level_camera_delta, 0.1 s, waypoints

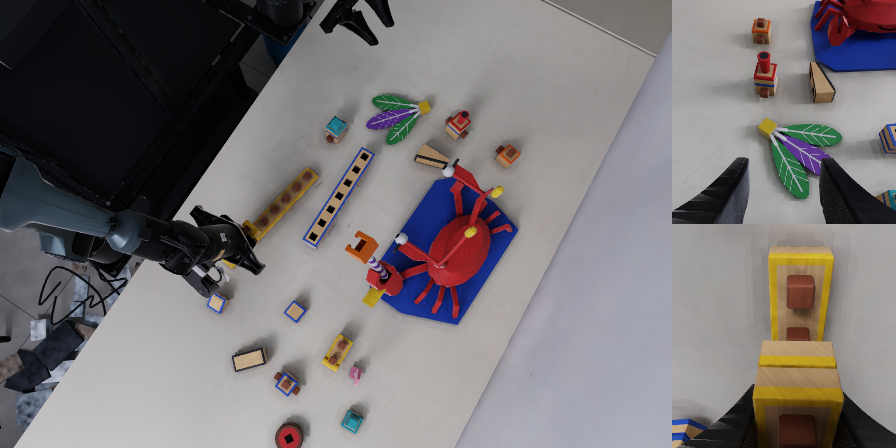R -177 902 168, 21 94 26, -74 -1 67, 31. L 76 760 518, 61 63 -48, -63 1 -78, 41. Camera 964, 0 98 21, 100 0 0

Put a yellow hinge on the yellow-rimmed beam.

R501504500500501499469 L500500500500500501501
